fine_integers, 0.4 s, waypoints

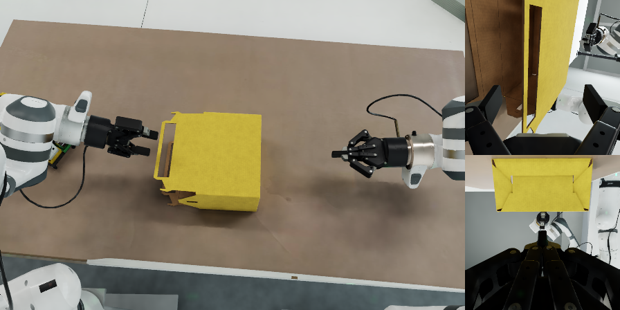R 422 -250 142, -2 98 -19, -100 -2 0, 0. L 409 218 149, 2 -92 -39, 8 -39 92, 87. Camera 8 1 965, 43 2 -90, 7 -100 2
42249,-25004,14208,-13636,13374,11340,0,40854,21782,14882,19706,902,-290,8717

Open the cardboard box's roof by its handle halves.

42260,-25013,14193,-13640,13390,11323,1,41162,21547,13362,19578,251,183,8760
